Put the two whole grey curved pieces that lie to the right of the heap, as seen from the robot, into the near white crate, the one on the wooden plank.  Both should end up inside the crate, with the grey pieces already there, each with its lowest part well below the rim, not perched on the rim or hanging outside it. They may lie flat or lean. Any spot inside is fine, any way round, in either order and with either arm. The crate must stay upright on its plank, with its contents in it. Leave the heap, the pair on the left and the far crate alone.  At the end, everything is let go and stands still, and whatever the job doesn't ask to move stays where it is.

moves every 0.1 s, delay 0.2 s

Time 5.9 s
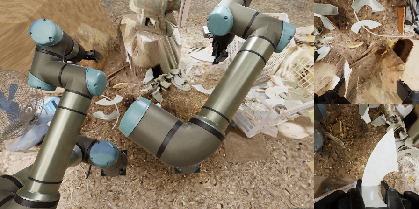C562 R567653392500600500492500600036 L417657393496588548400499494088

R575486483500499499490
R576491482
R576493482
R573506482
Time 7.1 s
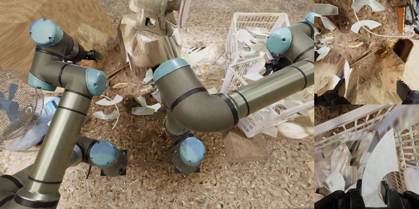C562 R625679377500600500489500599036 L417657393496588548400499494088

R499528500
R500518500
R500515500
R500507500
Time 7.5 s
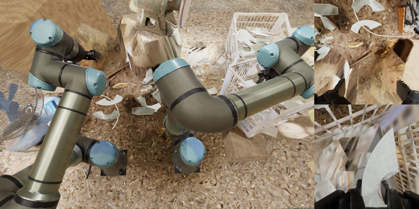C562 R625690377500600500489500599036 L417657393496588548400499494088

R500504500
hold
hold
R500499500500500500520
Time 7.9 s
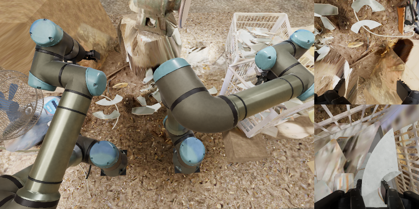C562 R625692377500600500489500599036 L417657393496588548400499494088

R500499500500500500520
R500499500500500500520
R500499500500500500514
hold
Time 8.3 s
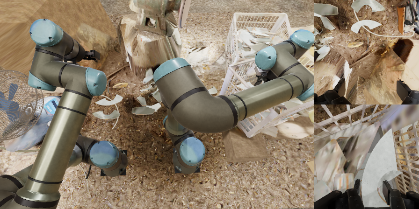C562 R625692377500600500489500599055 L417657393496588548400499494088

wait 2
R500492500
R500486500
R498466501
R496452502
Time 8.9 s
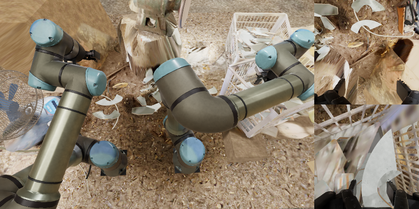C562 R624690377500600500489500599056 L417657393496588548400499494088

R486436509501500498500
R477433515502500497500
R462437525503500494500
R453446530504501493500
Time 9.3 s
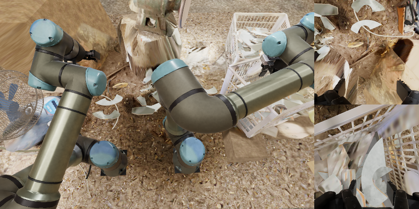C562 R620670380501600501489500599056 L417657393496588548400499494088

R442462536504501492500
R438471538505501491500
R434487540505500490500
R432495539505500490500
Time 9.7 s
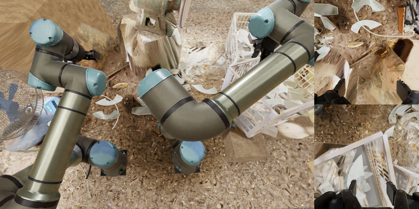C562 R602654393511599505490496599056 L417657393496588548400499494088

R435517534505501490500
R438532528506501490500
R451555517506501489500
R460564509505501490500
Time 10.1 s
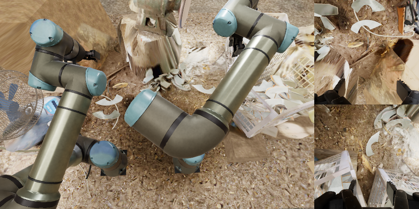C562 R578658406524596512490490599056 L417657393496588548400499494088

R475574499505501490500
R482576494505501491500
R489578490504500492500
R491578490503500493500
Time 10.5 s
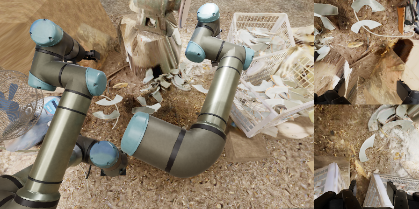C562 R567683408537591518490485598056 L417657393496588548400499494088

R499578494502500495500
R505580498502501497500
R516577505
R522574509
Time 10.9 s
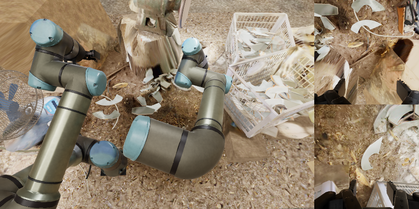C562 R566711406543588521489482598056 L417657393496588548400499494088

R525561511
R522552510
R516534507
R510524504
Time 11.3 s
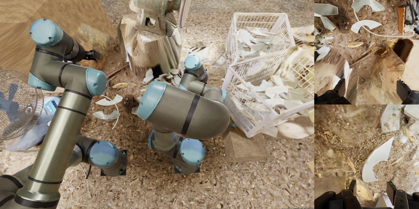C562 R574734409543588521489482598056 L417657393496588548400499494088

R504510501
R501506500
hold
hold
